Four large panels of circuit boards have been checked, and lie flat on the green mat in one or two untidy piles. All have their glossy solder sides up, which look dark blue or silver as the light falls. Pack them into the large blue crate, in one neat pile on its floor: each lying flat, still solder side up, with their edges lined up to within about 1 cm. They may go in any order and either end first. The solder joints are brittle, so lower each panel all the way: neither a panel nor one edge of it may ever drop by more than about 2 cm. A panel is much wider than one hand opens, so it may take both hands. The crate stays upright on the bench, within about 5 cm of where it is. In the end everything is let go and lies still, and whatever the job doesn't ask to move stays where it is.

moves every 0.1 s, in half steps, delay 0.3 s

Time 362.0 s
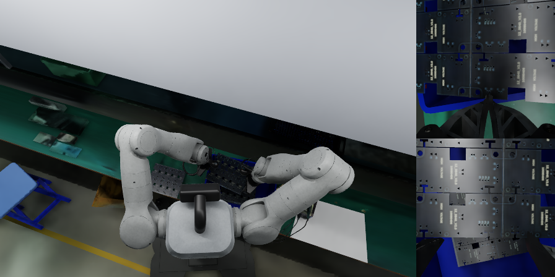C561 R554792337482598508542500591083e587656305 L509793359527596510461520410004e446667333

R499512499503496506500 L541510473496502493500e506522514
R499514501503496506500e518518501 L541514473497502494500
R499516499503496506500e521520502 L540516472497502494500
R499518499503496506500 L541516470497502494500
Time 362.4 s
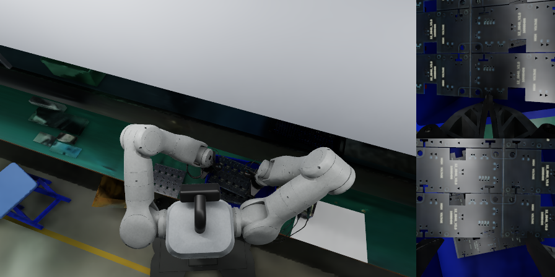C561 R557794335482598508541500591083e589657305 L512795356526596510462519410004e448669334

R497518497503496506500 L541516470496500493500
R497518497503496506500 L541516470496500493500
R496518499504496507500 L540516472496502496500
R494516500504496507500 L538514473496502496500
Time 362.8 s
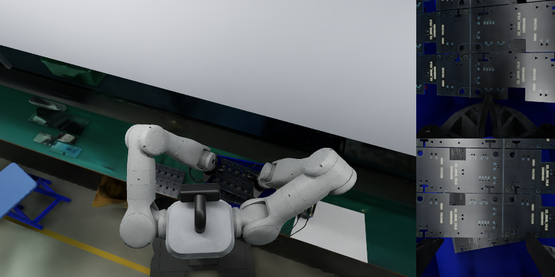C561 R561799334482598508539500592083e592660306 L515799354526596510463519409004e451673336

R492516503503496506500 L537514475497500494500
R489520506503494506500 L534518475497498494500
R487522507503492506500 L533520476496498493500e506532514
R487522507504492507500 L533522476496498493500e506532514
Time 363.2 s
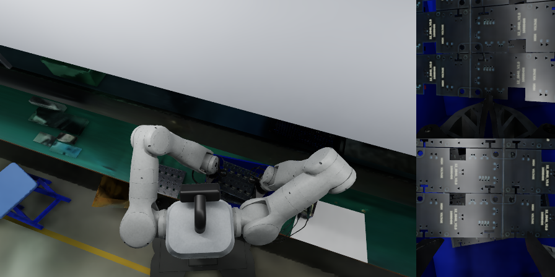C561 R564803332482598508538500593083e593663308 L518803351525596510465518408004e454677338

R487522507503492508500 L533520476497498494500
R486522506501492507500 L534520475497498494500
R486520506503492506500 L534520475497498494500
R483518506504494507500e517526503 L531518478497498494500
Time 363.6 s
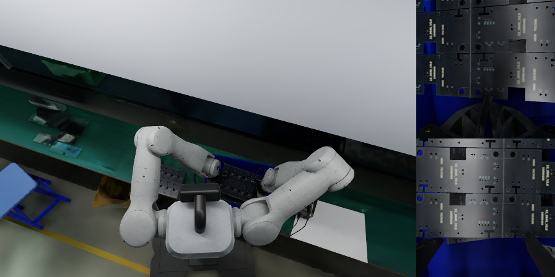C561 R567809331482598507534500594083e596668311 L520809349525596510469518407004e456682340

R479516507503494508500e517524500 L530516479497498494500
R479514510503492508500 L528514480499496493500
R479512510503492506500 L530512479497498492500
R476510507501494507500 L528512480496498493500e520512500
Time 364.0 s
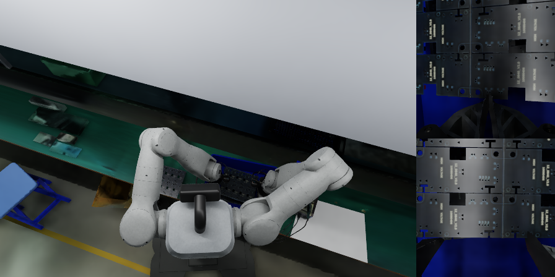C561 R569814331482598506531500595083e598673313 L521814347524596511472518406004e458686342

R476508510503494508500 L528510483497498494500e523508497
R476508510503494508500 L530506485499500493500
R476506510503494508500 L530504485499500493500
R473504510503494508500 L528504486499500493500
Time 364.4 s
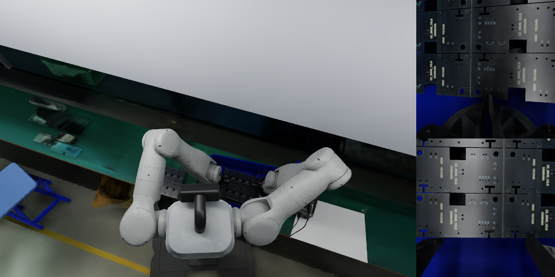C561 R570817331482598505528500596083e599676314 L522817345524596511475517405004e460689342

R473504510503494508500 L528504486499500493500
R472502508503496508500 L528504486497500494500
R472502508503496508500 L528502486497500494500
R470500510504496510500 L527500487499500493500
